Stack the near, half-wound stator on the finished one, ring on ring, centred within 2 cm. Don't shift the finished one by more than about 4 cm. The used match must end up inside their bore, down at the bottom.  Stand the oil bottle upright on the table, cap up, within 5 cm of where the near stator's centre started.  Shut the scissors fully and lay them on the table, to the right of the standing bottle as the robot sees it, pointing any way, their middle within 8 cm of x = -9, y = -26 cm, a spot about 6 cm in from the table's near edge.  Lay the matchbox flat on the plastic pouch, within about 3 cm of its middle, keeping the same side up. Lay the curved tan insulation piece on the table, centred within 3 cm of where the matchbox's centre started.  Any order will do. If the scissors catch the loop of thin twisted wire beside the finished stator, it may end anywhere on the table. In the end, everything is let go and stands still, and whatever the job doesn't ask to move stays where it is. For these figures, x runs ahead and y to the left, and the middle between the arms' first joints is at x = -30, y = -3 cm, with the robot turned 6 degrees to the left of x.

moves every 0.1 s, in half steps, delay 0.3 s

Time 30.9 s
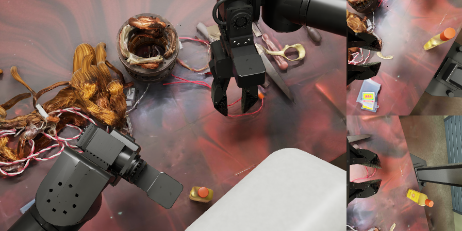C578 R536771311510589456403499476030e599688310 L476772279500600500442500418027e424702210

R551522597543464522500
R537518563528476516500
R521510532515486511500
R505506513506494507500
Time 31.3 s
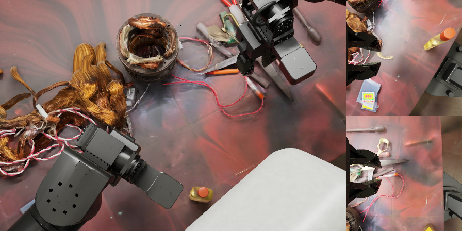C578 R548776334504600494415500448030e607682310 L476772279500600500442500418027e424702210

hold
hold
hold
hold
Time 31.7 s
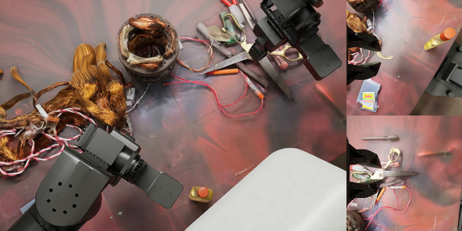C578 R551777339499600500418499443030e613681308 L476771279500600500442500418027e424702210

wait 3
R505510493
R510520487
R516542476
R520558472
R515550478
R506536490
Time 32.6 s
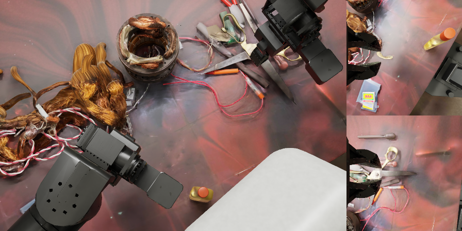C578 R553781336499600500418499443030e614683307 L476771279500600500442500418027e424702210

R499520497
R500514496
R501508498501502498470
R499506497501502498470
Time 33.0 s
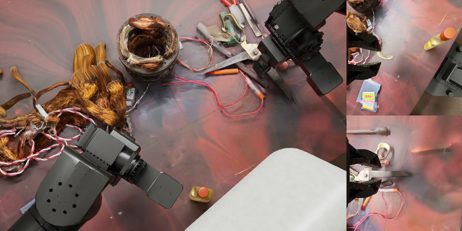C578 R554789334499600500418499443030e615685305 L476771279500600500442500418027e424702210

R499504497500500500480
R499504497500500500480
R499504497500500500480
R500504496
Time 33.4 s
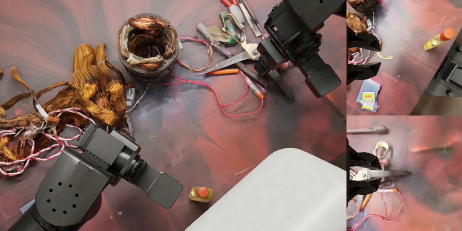C578 R555789334500600501417500444021e614686305 L476771279500600500442500418027e424702210

R500502496
R500502496
R502502496
R502502496
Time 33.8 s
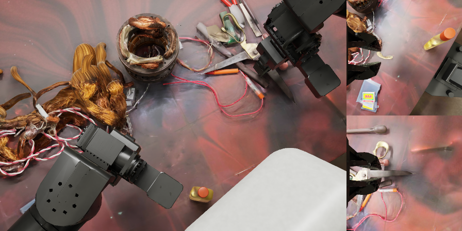C578 R554789334500600501417500444021e614686305 L476771279500600500442500418027e424702210

R502502496
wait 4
R501488498
R501474498
R525464512
R549458529
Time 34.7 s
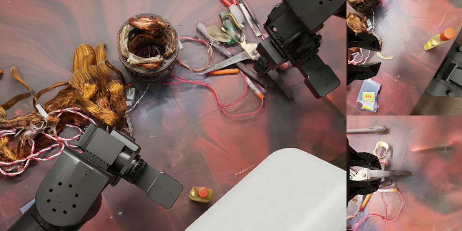C578 R555789333500600500417500444021e615685305 L476771279500600500442500418027e424702210

R559458492503512499490
R554462447501520498490
R548484403498520499490
R544498393498520499490
